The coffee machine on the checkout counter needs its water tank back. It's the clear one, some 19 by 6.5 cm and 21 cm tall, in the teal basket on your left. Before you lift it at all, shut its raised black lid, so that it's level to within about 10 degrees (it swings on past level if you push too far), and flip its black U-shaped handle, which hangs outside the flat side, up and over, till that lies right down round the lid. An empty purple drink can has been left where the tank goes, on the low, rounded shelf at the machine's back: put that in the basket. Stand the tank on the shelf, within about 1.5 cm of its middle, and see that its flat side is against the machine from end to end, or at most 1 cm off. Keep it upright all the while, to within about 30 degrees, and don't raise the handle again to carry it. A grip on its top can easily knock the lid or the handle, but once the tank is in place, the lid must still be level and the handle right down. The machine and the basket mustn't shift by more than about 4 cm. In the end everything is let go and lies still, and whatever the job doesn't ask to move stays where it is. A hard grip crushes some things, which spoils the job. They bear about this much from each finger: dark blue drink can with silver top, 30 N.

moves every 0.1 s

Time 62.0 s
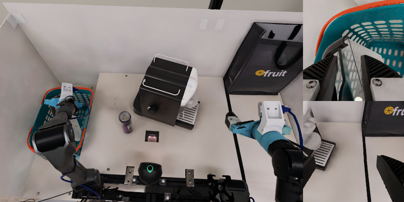C559 R584644324507562578600495495093 L383713375448568551584552517032

hold
L501502500496503503500
L501502499493505506500
L501503499489507509500
L501504499487508511500
L501503500488508511500
L501504500490508510500
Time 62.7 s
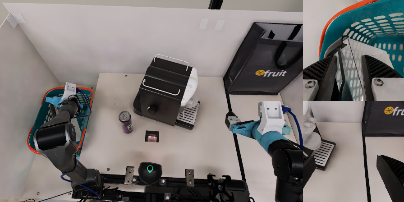C559 R584644324507562578600495495093 L383713375444567548579561508034

L502504500490508510500
L502504500490508510500
L503504500490509509500
L504504500490509509500
L504505500490510508500
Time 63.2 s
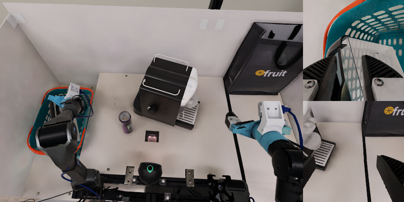C559 R584644324507562578600495495093 L383712375439565546572569499034

L504505500489510508514
L504505500489511507500
L505504501490511506496
L505500503495507504489
L505499504497505502491
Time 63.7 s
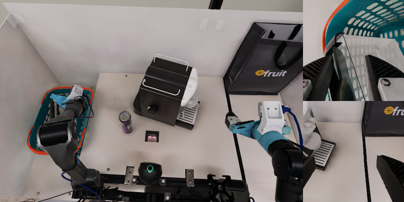C559 R584644324507562578600495495093 L384714374439565545567573486044

L504500503497505502492
L502500502497504502493
L502500502498504501493
L502500502498504502490
L502500502498504502490
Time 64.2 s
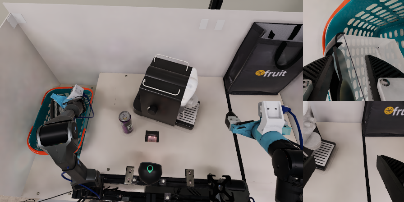C559 R584644324507562578600495495093 L384714374439565545566573485043

L502500501498503501490
L501501501498503501504
L501501501498503501500
L501501501498503501500
L501499501498503501506
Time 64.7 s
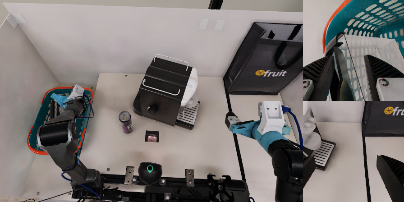C559 R584644324507562578600495495093 L385714374439565546566574484042

L500497500498502501500
L500496500
L500496500
L500496501500501500514
L500495501500500500505
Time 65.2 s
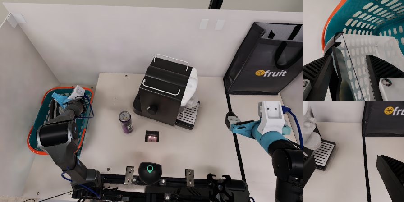C559 R584644324507562578600495495093 L385714374439565545563574478048

L500493502502499499509
L499490503504498499505
L499490503503498495505
L498488503502499491500
L498486503500501486500
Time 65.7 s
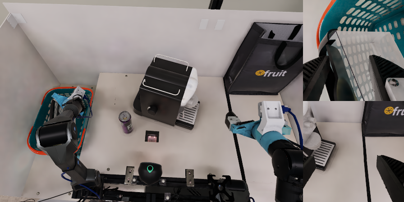C559 R584644324507562578600495495093 L385715373443571542566570472056

L498484504500503483500
L498484505502507483500
L499484505504510483500
L499484506508512486500
L498483506511513488500
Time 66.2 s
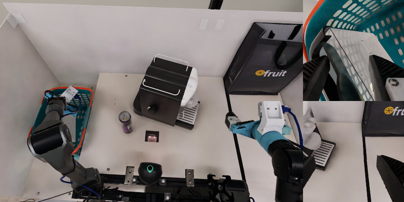C559 R584644324507562578600495495093 L385716371468583545576551459056

L498483507512512491500
L499484507513510493500
L501484507510506496500
L501484507507502498500
L501484507505499499500
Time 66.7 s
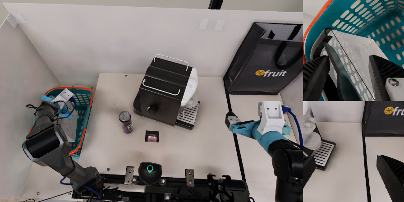C559 R584644324507562578600495495093 L384716371481581555574549454056

L500484506504498499500
L500484506504498499500
L500484506504498499500
L500485506504498499500
L499487506504499499500
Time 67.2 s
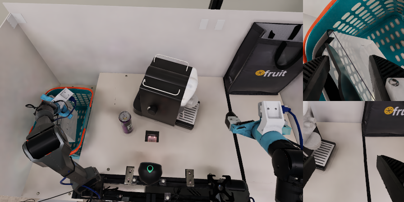C559 R584644324507562578600495495093 L385714372481581556575548456056

L498490505503499500500
L498494502
L498498500
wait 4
L499496500
L501492501
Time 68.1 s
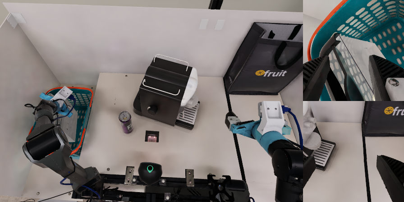C559 R584644324507562578600495495093 L385712373481579558576549457056

L501484495500499496500
L502479489499498492500
L504481478497497486495
L504485468496495482495
L506493461495494479493
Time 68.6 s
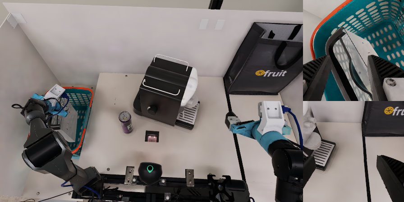C559 R584644324507562578600495495093 L385705368488582556582539459052

L508498460495493477494
L508500474497495483500
L508501477498496485494
L507501479498496486495
L507500478498496486500
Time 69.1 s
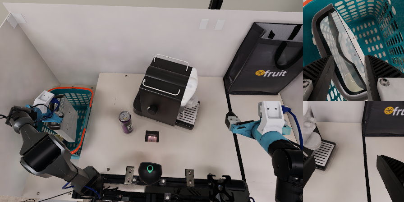C559 R584644324507562578600495495093 L386704354504587550593515466043

L506500485499498490500
L505501489499499492500
L504502490499499493500
L505503490499500494500
L504504490500500494500
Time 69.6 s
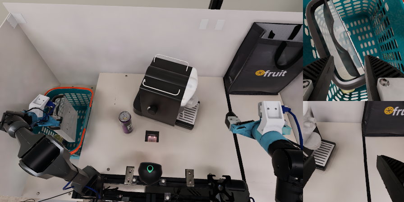C559 R584644324507562578600495495093 L386704349510587549595507469043

L505505491500500494500
L505505494500500495500
L507507494499500495500
L508508492499500495500
L508509492499501495500
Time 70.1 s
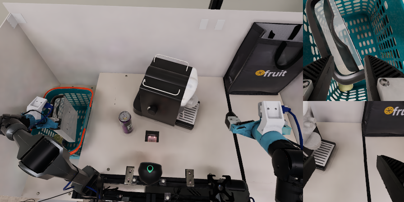C559 R584644324507562578600495495093 L385704347511586549595504470043

L507507494499501496500
L507505497499501496500
L507505498499501496500
L507505498499501497500
L506505498499501497500
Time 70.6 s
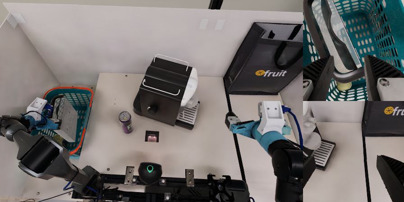C559 R584644324507562578600495495093 L386705346513586549595503470043

L505505498
L504503499
L502502500
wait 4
L502501500
L503502499
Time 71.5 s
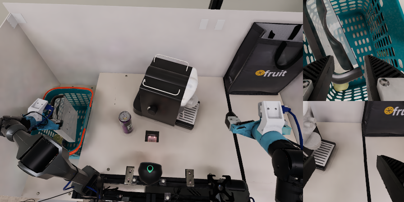C559 R584644324507562578600495495093 L387706345515586548595500469043

L505504499
L505504499
L502503500
L499503501501499503500
L498503502501499503500
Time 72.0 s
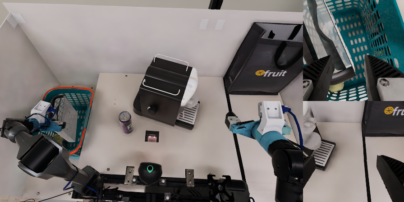C559 R584644324507562578600495495093 L390709344518586547595497470043

L497502502501500503500
L497502501501500503500
L496502501501500503500
L496501501
L496501500
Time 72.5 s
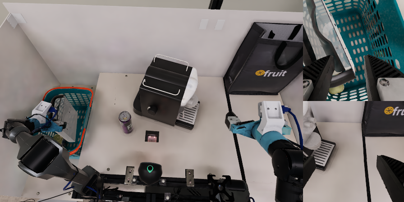C559 R584644324507562578600495495093 L390710344517586548595498469043

L496501500
L496501500
L496501500
L497501500
L497500500
L498500500
L498500499
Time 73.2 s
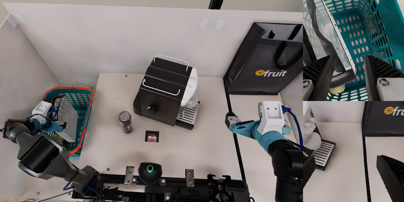C559 R584644324507562578600495495093 L390710344517586548595499468042

hold
hold
hold
L498500500500499500495
L497500499500498500495
L498500499500498500491
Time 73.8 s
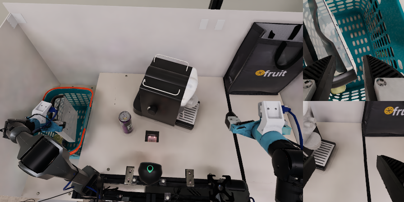C559 R584644324507562578600495495093 L390710345515586549595501469037

L499500499499499500491
L500500499499499499491
L501500499499499499491
L501500498499500499491
L502500498500500499491
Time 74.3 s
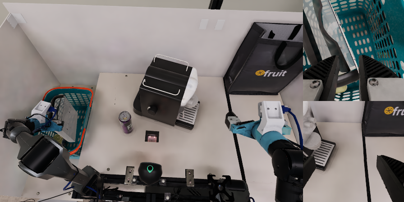C559 R584644324507562578600495495093 L388710345513586549596501472026

L502500499500501499495
L502500499500501499495
L502500499500501499495
L502500499500501499505
L502500499
L502500499
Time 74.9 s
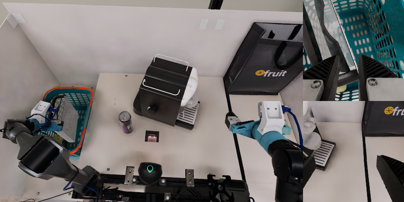C559 R584644324507562578600495495093 L388710345514586549596501472025

hold
hold
hold
hold
L502501501500502506500
L502501501499502511500
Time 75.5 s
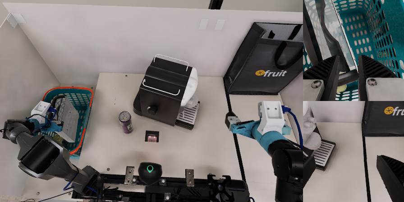C559 R584644324507562578600495495093 L389710344512586549596503471024

L502502501499503516500
L502502501499503518500
L502502501499504518500
L502503501499504518500
L502503501499504518506
